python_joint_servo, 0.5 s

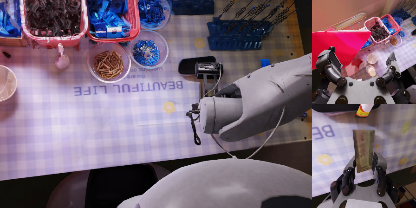R joints 18 -83 -61 -116 108 43 -38, 280 -166 28, 25 -25 -94, -5 -97 24, 43. L joints 102 -53 -145 -121 11 -32 -79, 353 443 349, 76 -31 -57, -39 -92 -2, 121. Camera 141 202 846, 17 -25 -95, -3 -97 25
right.servo_j([0.314, -1.450, -1.058, -2.018, 1.883, 0.742, -0.667])
right.gripper.move(0.043)
left.servo_j([1.787, -0.929, -2.538, -2.118, 0.185, -0.562, -1.381])
left.gripper.move(0.121)

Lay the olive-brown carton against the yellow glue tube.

right.servo_j([0.335, -1.516, -1.104, -1.968, 1.871, 0.702, -0.593])
right.gripper.move(0.000)
